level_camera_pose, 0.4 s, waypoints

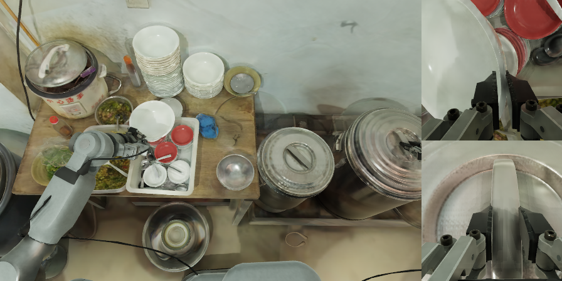R 752 970 437, -20 70 69, 96 1 27, 24. L -248 915 435, 18 84 52, -28 55 -79, 7. Camera 1095, 0 91 42, 100 0 0
R688742359480570569596501527024 L438729359518584552472555421007

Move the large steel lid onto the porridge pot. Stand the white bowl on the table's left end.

R692749359482571568597501525000 L422729356512584553481555419000
